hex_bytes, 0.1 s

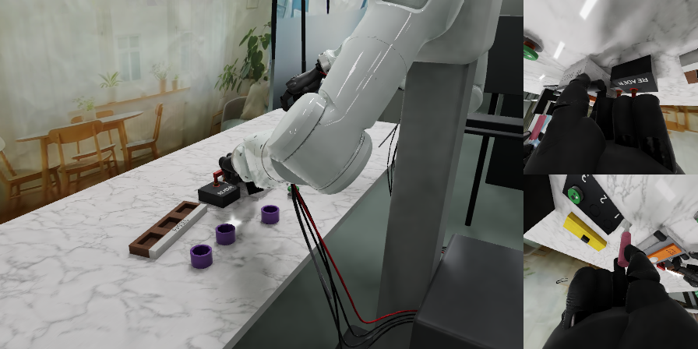R 93 311 1211, -27 92 -28, 82 7 -57, 16, tips 9 -122 197, 5 -152 195, -9 -122 125, 3 -126 100, 12 -121 79. L -35 441 997, 38 76 53, -82 0 58, 24, tips -19 125 217, -16 155 198, -22 125 120, -8 126 111, 4 126 102. Camera 496, 0 39 92, 100 1 0

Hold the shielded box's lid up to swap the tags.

800800800800800800FE88008008008008008008008008008008008008008008008017FB800800800800A36800800800800800800800800800800800800800800800
